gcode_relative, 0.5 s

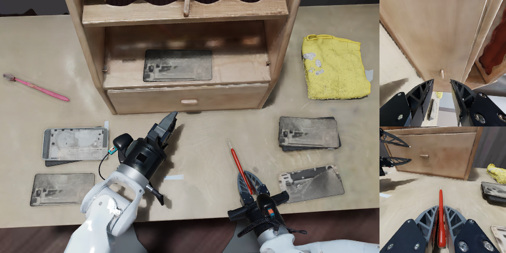R 351 -146 9, 87 29 -40, 31 -95 0, 10. L 481 21 100, 82 -56 -12, 10 -7 99, 36. Camera 234 8 835, 30 -3 -96, -4 -100 2

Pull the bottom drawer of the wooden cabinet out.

T1 G91 G1 X1.7 Y2.7 Z24.8 A-2.3 B2.0 C5.1 S0.0
T2 G91 G1 X11.3 Y-8.0 Z-2.0 A-0.3 B0.5 C-0.4 S36.4
